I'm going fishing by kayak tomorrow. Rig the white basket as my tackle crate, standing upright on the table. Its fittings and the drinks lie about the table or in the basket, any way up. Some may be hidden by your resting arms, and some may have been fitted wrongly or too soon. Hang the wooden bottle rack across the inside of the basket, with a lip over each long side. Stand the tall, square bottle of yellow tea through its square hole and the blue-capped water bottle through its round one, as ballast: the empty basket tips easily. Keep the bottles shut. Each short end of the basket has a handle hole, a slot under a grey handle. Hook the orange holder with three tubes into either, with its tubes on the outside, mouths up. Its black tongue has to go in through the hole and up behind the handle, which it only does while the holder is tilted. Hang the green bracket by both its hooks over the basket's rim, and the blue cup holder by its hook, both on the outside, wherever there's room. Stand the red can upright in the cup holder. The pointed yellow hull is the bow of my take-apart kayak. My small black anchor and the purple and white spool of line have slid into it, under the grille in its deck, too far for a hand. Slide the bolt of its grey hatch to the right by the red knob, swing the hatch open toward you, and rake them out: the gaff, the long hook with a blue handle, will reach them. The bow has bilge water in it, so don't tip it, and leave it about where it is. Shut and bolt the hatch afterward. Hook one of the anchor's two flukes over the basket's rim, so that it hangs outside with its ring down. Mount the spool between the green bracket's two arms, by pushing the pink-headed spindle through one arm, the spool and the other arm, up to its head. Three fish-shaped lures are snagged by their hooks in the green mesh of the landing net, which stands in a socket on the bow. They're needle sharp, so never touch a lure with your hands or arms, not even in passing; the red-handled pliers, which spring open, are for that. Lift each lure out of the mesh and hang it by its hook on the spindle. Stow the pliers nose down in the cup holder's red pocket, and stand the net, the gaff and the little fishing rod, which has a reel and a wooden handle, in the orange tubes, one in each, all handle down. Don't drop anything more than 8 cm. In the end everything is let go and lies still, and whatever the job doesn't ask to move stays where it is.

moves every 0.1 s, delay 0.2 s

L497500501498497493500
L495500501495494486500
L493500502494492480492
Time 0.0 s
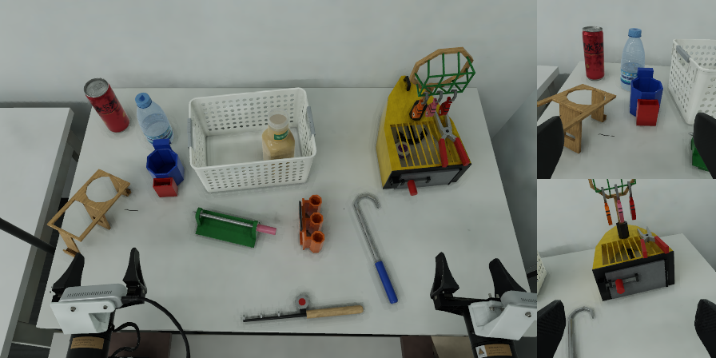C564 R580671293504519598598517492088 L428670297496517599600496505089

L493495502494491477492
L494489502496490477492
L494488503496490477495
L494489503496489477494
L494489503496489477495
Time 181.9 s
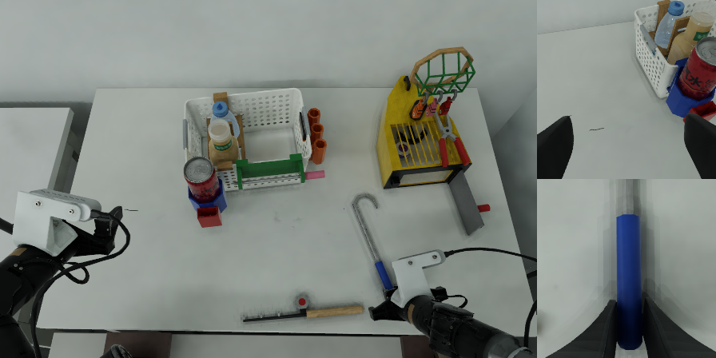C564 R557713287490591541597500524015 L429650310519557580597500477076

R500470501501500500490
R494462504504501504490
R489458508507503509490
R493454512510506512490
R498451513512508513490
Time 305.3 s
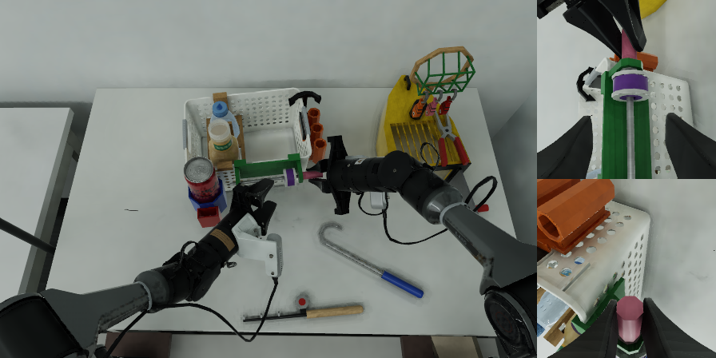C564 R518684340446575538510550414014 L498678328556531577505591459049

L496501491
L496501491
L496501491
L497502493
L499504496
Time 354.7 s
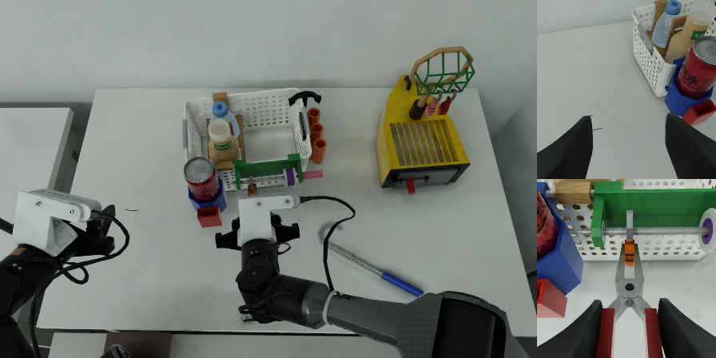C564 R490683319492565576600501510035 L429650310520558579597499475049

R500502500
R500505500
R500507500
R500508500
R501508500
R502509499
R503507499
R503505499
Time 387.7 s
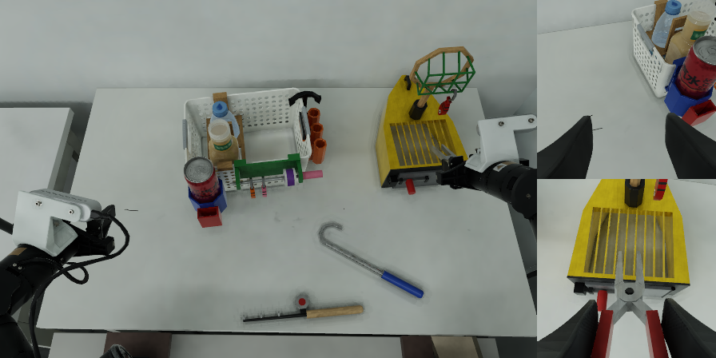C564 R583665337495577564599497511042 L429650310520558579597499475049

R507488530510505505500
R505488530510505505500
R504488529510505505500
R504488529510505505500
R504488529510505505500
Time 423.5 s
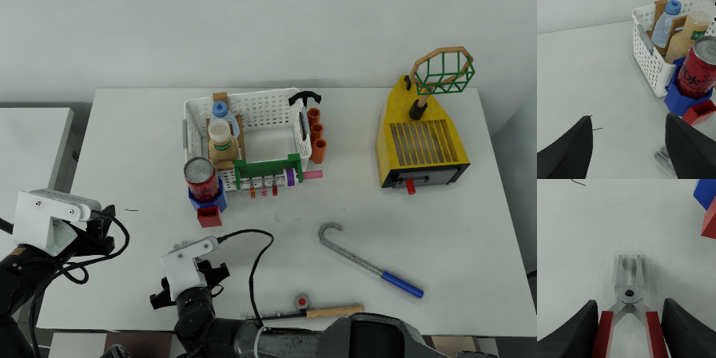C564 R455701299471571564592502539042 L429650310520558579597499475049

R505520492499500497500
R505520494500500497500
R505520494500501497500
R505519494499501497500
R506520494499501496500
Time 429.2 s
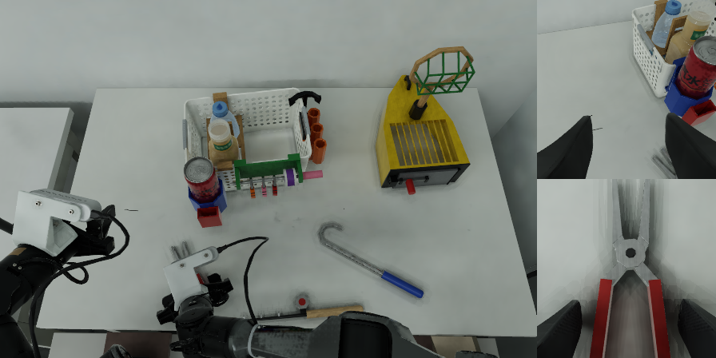C564 R457713290479585547591500541058 L429650310520558579597499475049

R500501500500500500486
R500501500500500500490
R500501500500500500490
R500500500500500500490
R500489500
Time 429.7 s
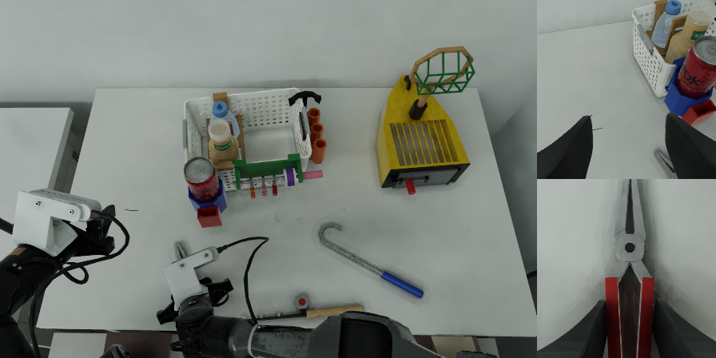C564 R457713290479585547591500541029 L429650310520558579597499475049

R500478500
R503467500501498498490
R505460501502496496490
R511463502504490492490
R516469503506486489490
R520478504507483486490
R522486504508482485490
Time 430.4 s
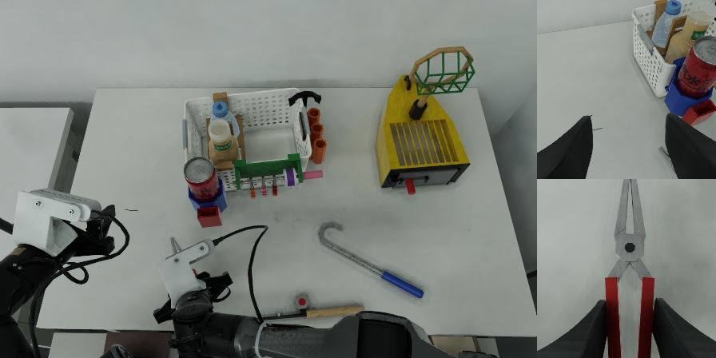C564 R459701291479585548588495547029 L429650310520558579597499475049

R522491505508481484490
R521492506508481484490
R520490507508480484490
R520489507509480485490
R519489507509480485490
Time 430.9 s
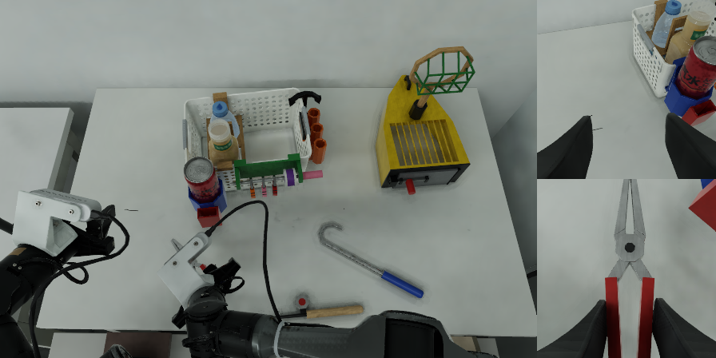C564 R467695292482585550568474568029 L429650310520558579597499475049

R518489507509481485490
R517489507509481484490
R517488508509481484490
R517488508509481484490
R516488509509481484490
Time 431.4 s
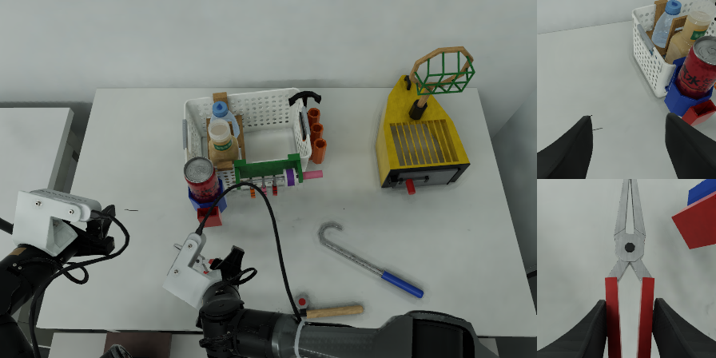C564 R473690293483583553544458579029 L429650310520558579597499475049

R515488509509481484490
R514488509509481483490
R513487509510481483490
R512486510510481483490
R511486510510481484490
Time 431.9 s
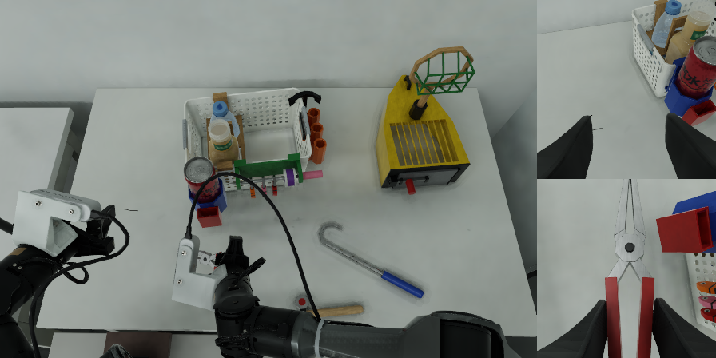C564 R478684296483580557513444582029 L429650310520558579597499475049

R510486511510481484490
R509485511511482483490
R507485511511482483490
R505484511511482483490
R504483512511482483490
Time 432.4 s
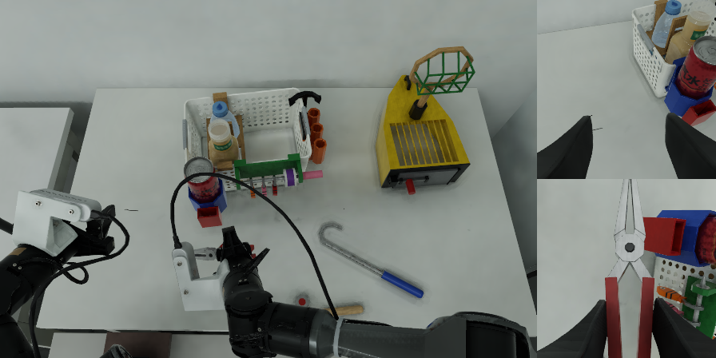C564 R481676299481576562481435574029 L429650310520558579597499475049

R502481513512482483490
R500479514512483484490
R498478514513483484490
R497478514513483484490
R495478515513484483490
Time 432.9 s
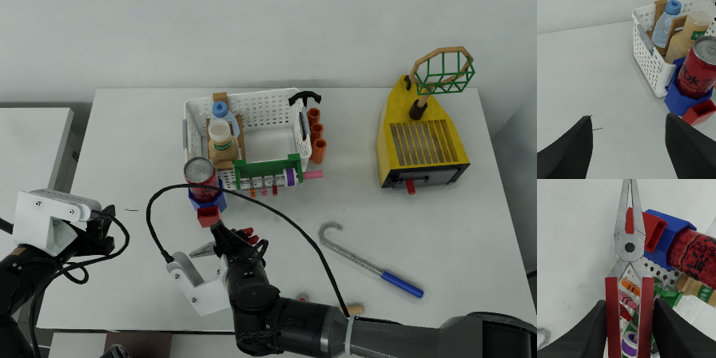C564 R482668303479571567448434554029 L429650310520558579597499475049

R494478515513484483490
R493478515514485482490
R492481516514485482490
R490483516514485481490
R489485517514485480490
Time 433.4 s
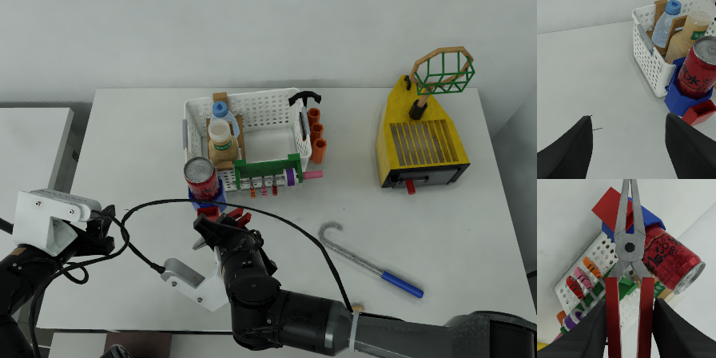C564 R480658307476565572426440529029 L429650310520558579597499475049

R487486517514486480490
R487487517514487480490
R486488517514487479490
R485489517514487479490
R484491518513488478490
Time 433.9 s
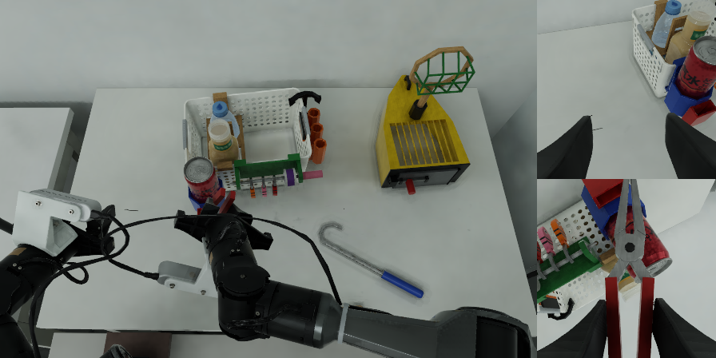C564 R476653312475560576411455507029 L429650310520558579597499475049

R484493518513488478490
R484496518513489478490
R484498517513489478490
R489498513510492484490
R492501511509494487490
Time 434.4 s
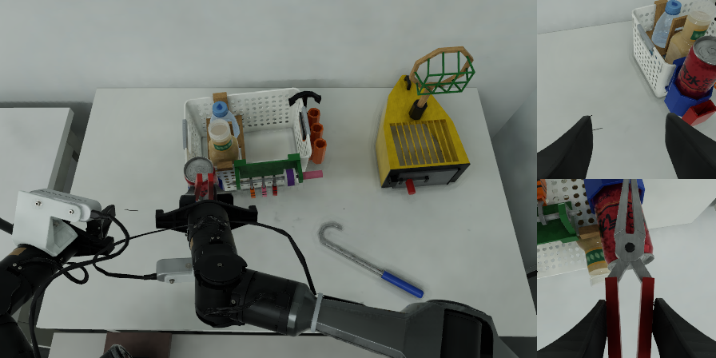C564 R470650318476555580403480485029 L429650310520558579597499475049

R493502510508496489490
R493502509507496491490
R495503507506497493490
R496503506505498495490
R496505505504499497490
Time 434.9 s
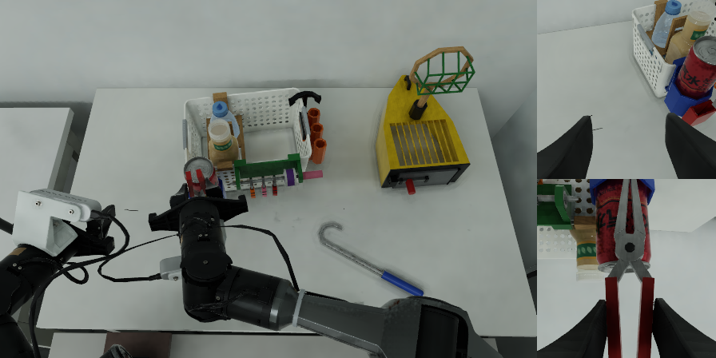C564 R467653320478554582403495477029 L429650310520558579597499475049

R497507505504499497490
R497506504503499497490
R497503504503499498490
R497500504503499498490
R498499504503499498490
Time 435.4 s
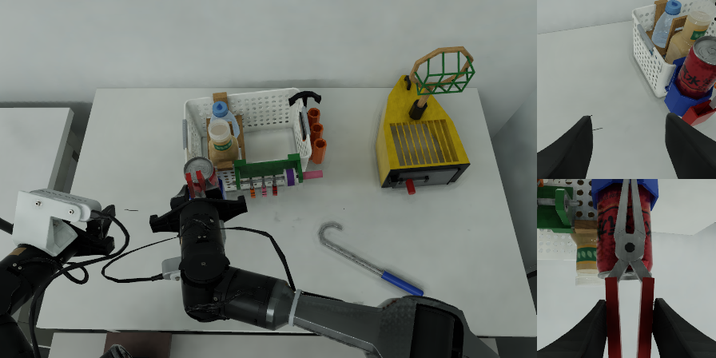C564 R467655321479553582403497477029 L429650310520558579597499475049

R498499504503499498490
R498499504503499498490
R498499503503499498490
R499499502
R499498501
hold
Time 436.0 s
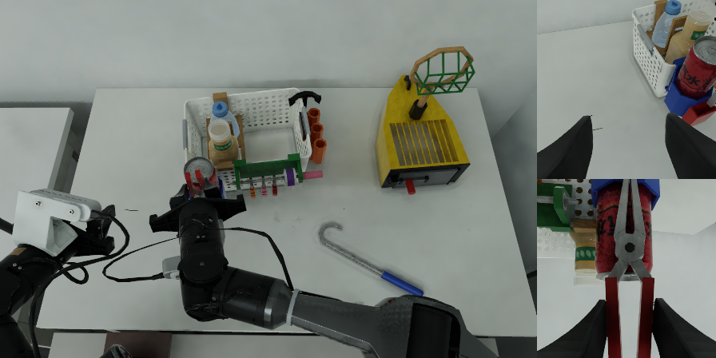C564 R466656322479552583403499476029 L429650310520558579597499475049

hold
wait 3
R500502500
R500506500
R500509499
R500512499499500501490
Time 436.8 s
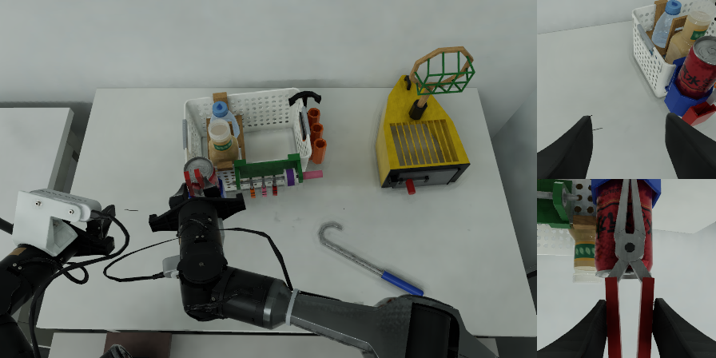C564 R466655322479551583403500475029 L429650310520558579597499475049

R500512499
R500511499
R501510500
R501510500
R501510500
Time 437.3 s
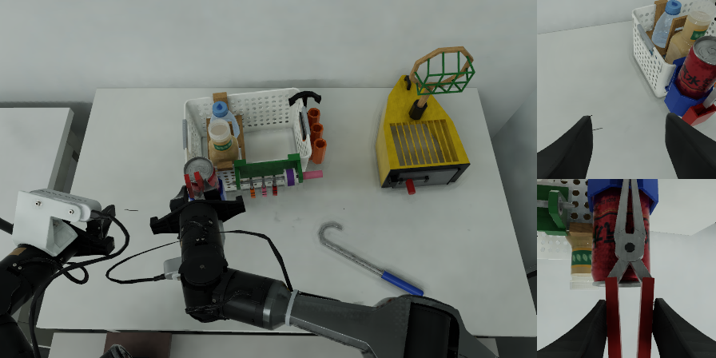C564 R466658322478551583403499475029 L429650310520558579597499475049

R502510500
R502510500
R502510500
R502510500
R503511500
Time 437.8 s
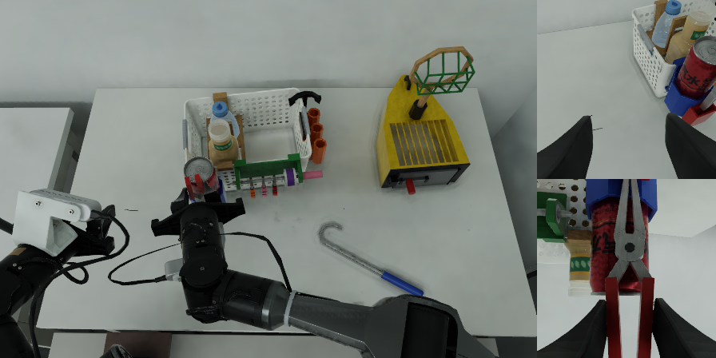C564 R465660322477551583403499474029 L429650310520558579597499475049

R503511500
R503511500
R503509500
R503507500
R503505500
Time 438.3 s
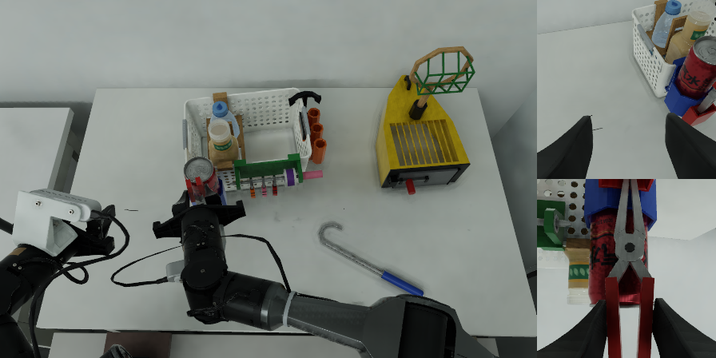C564 R465663322477551583403499474029 L429650310520558579597499475049

R503504500
R503504500
R504504500
R503504500
R503503500
R502501500
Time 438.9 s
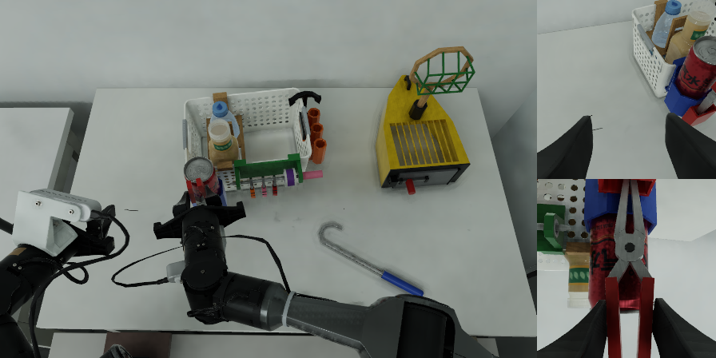C564 R465664322477551583403499474029 L429650310520558579597499475049

hold
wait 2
R500503500
R500507500
R500510500
R500511501
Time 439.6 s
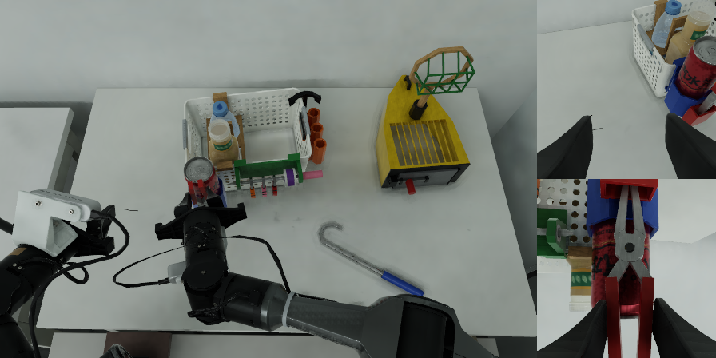C564 R466665322478551583403499475029 L429650310520558579597499475049

R499512501
R499511501
R500509500
R500507500
R500507500
